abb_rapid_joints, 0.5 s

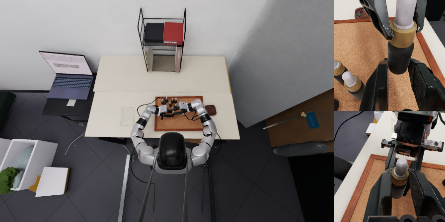R joints -64 -41 39 25 37 10 80, 304 -12 153, -18 89 -42, 98 20 2, 19. L joints -53 37 -37 21 -32 10 -70, 303 -1 106, -7 -92 -38, -100 8 1, 21. Camera -28 23 1045, 36 2 -93, 1 -100 -1
T_ROB_R: MoveAbsJ [-64.2,-40.7,38.7,25.1,37.3,9.6,79.7], vmax, fine, tool0;
T_ROB_R: g_MoveTo 19.2;
T_ROB_L: MoveAbsJ [-53.1,37.2,-36.9,21.0,-31.6,10.4,-70.2], vmax, fine, tool0;
T_ROB_L: g_MoveTo 21.4;

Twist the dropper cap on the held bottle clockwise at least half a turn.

T_ROB_R: MoveAbsJ [-50.3,-50.9,32.6,-6.9,46.4,28.8,47.1], vmax, fine, tool0;
T_ROB_R: g_MoveTo 6.6;
T_ROB_L: MoveAbsJ [-53.0,37.3,-36.8,20.7,-31.7,10.5,-70.1], vmax, fine, tool0;
T_ROB_L: g_MoveTo 0.0;
